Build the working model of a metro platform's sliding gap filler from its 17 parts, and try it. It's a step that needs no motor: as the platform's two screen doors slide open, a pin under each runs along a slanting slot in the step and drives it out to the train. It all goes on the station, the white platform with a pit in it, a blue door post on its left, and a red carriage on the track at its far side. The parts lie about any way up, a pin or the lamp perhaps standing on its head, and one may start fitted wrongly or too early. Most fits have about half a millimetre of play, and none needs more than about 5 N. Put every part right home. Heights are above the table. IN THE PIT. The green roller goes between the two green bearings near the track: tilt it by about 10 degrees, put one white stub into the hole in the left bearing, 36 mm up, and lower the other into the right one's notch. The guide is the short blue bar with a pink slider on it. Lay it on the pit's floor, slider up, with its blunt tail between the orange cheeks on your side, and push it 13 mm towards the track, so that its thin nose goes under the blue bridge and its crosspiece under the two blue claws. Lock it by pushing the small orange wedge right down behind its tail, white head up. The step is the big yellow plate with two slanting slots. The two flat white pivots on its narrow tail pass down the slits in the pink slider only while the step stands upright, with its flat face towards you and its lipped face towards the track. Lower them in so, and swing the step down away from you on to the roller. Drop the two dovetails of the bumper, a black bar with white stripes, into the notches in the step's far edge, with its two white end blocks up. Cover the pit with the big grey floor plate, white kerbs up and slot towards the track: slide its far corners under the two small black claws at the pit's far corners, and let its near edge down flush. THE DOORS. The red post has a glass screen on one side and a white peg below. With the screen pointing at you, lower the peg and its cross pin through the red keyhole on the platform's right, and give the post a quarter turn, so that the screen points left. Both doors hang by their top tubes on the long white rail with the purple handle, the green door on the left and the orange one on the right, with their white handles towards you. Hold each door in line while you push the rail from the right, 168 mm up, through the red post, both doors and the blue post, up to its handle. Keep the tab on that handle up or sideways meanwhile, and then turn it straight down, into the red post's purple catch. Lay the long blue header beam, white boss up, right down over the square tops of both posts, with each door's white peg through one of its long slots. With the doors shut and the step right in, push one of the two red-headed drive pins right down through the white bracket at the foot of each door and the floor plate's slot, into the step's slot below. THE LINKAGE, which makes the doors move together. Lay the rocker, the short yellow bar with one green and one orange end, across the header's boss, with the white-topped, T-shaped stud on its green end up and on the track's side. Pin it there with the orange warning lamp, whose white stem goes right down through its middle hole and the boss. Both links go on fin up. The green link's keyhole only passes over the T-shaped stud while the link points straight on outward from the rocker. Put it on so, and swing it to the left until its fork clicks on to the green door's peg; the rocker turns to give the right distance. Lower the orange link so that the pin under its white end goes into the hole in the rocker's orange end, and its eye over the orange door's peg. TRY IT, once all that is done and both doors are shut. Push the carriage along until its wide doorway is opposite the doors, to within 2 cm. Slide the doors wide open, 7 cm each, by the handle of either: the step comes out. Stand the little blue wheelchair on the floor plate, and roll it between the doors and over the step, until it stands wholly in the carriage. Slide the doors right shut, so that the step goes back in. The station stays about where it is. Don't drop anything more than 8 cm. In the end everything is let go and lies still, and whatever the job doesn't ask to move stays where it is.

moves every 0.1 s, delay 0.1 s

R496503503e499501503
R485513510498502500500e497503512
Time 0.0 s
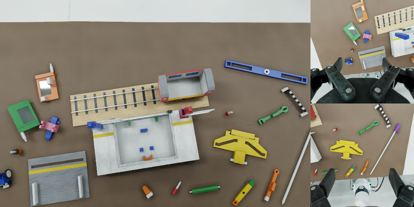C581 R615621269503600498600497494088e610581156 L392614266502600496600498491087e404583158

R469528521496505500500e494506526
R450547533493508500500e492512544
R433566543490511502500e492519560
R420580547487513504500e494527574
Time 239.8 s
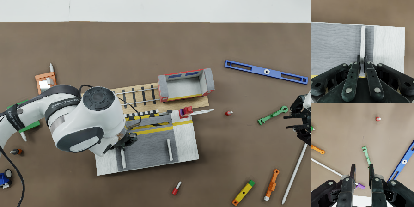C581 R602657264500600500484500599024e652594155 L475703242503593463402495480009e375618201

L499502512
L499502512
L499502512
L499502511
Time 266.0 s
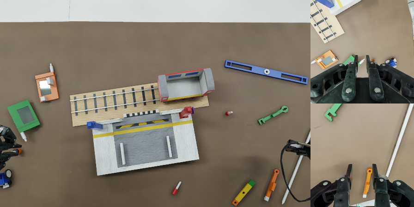C581 R627690241503600497594496467034e673611134 L406657244500600499470499405020e346606142

R563525473505509502500
R547530480505507502500
R532534487504505502500
R514535495504502501500
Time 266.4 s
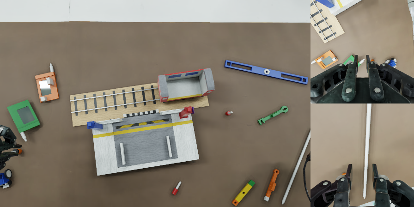C581 R648696232502600498590497457034e675617119 L406657244500600499470499405020e346606142

R502533500504500501500
R496524503504499500500
R495515504504499500500
R495509505504499500500
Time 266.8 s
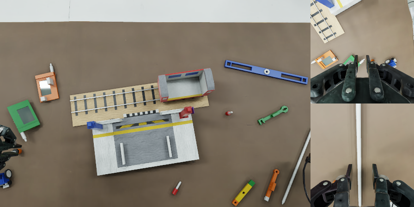C581 R651704231501600498590498456034e675620116 L406657244500600499470499405020e346606142

R496507506504500500500
R496507506504500500500
R496507505504500500500
R495506504503500501500
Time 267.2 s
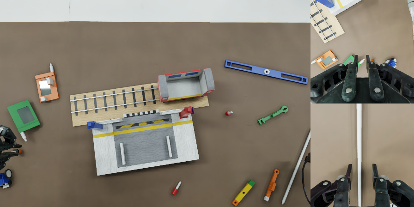C581 R651704231502600499590498457034e676620116 L406657244500600499470499405020e346606142

R495504502
R496502502
R498500502
hold
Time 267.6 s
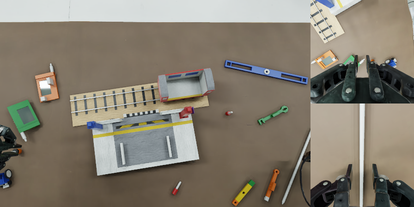C581 R649706232501600501590500456034e677622116 L406657244500600499470499405020e346606142

hold
hold
R502500499
R502500499
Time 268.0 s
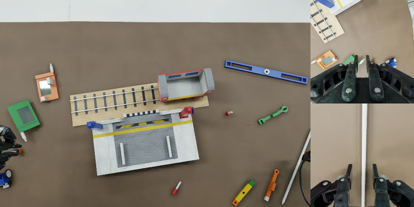C581 R649706232500600502590501456034e677624115 L406657244500600499470499405020e346606142

R503500499
R503500499
R503500499
R503500499
R503500499
R502500500
R502499500
R502499500
R502511501500501499508
R502523502500501499508
R501531502500501499508
